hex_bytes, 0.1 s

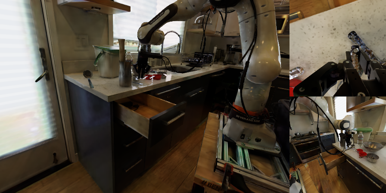R -18 221 983, -8 100 -3, -88 -8 -47, 18. Camera 267, 2 35 94, 100 -6 0

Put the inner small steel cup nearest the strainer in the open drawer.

80080B787800800800FFF
